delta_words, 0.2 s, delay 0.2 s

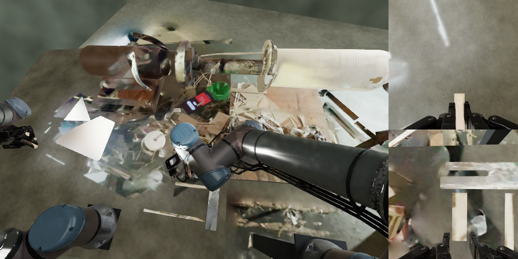R -58 733 210, 0 100 0, -15 0 -99, 31. L -851 735 345, 0 100 0, -69 0 -73, 14. Camera 1053, -7 88 47, 100 8 0

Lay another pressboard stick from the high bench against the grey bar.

R up 19 tipaway 0 close 1 L up 16 tipaway 0 close 14
